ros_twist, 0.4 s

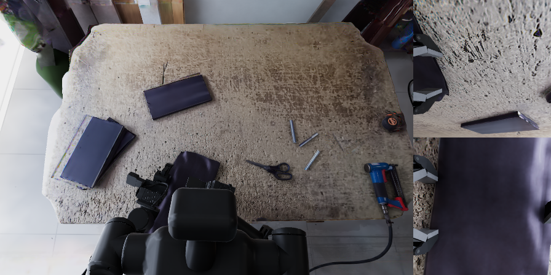R 239 -10 8, 6 24 -97, 97 -24 0, 71. L 337 168 41, 69 -21 -70, 67 -20 72, 51. Camera 20 -13 1244, 37 2 -93, 5 -100 0

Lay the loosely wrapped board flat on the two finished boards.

right_twist: {linear: {x: 0.015, y: 0.116, z: 0.012}, angular: {x: 0.01, y: -0.02, z: 0.15}}
right_gripper: {position: 0.070}
left_twist: {linear: {x: -0.053, y: 0.067, z: 0.002}, angular: {x: 0.03, y: 0.03, z: 0.14}}
left_gripper: {position: 0.050}
